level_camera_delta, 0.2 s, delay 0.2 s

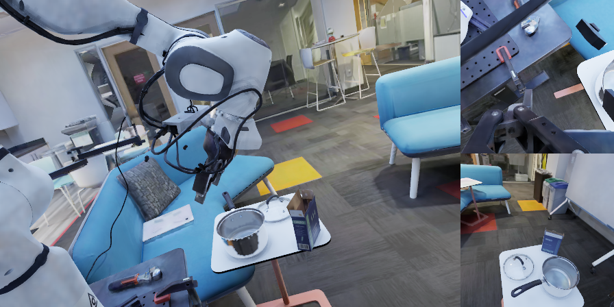R -134 263 550, -53 83 19, 36 2 93, 74. Camera 624, -9 32 94, 96 28 0

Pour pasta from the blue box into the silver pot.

R543556523510543513500
